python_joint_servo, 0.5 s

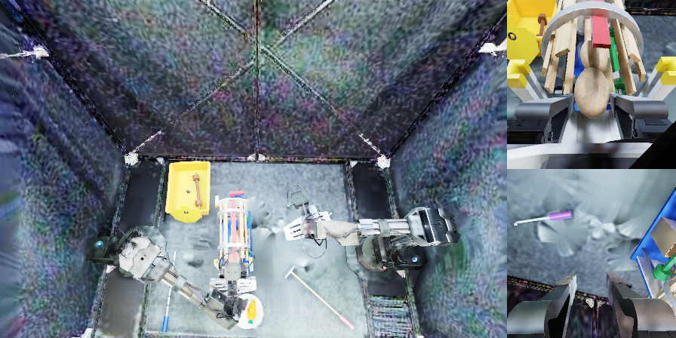R joints 2 -13 13 -19 84 73, 54 -154 240, 33 11 -94, -35 94 -1, 30. L joints -31 27 -7 45 103 -128, -59 75 149, 83 5 -56, 5 -100 0, 40. Camera -225 -6 1236, 45 2 -89, 2 -100 -1
right.servo_j([0.034, -0.226, 0.230, -0.340, 1.462, 1.281])
right.gripper.move(0.030)
left.servo_j([-0.536, 0.474, -0.114, 0.784, 1.801, -2.227])
left.gripper.move(0.040)

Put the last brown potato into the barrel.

left.servo_j([-0.502, 0.428, -0.083, 0.803, 1.775, -2.218])
left.gripper.move(0.000)
